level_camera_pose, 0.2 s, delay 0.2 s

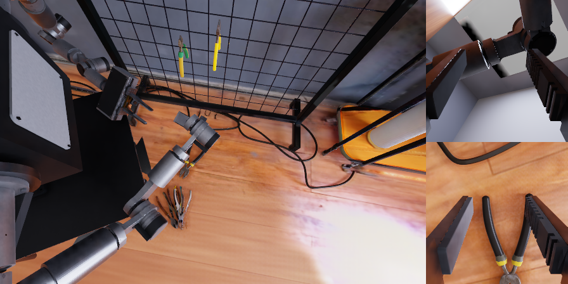R -40 793 372, 3 93 35, 87 15 -46, 36. L -203 569 322, 80 -1 -60, 49 -57 66, 42. Camera 991, 2 93 37, 100 -3 0
R490698343503593535587515454036 L449642330580499440549443566042

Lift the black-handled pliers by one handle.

R486721330507599515576504436036 L449642330580500440549443566042
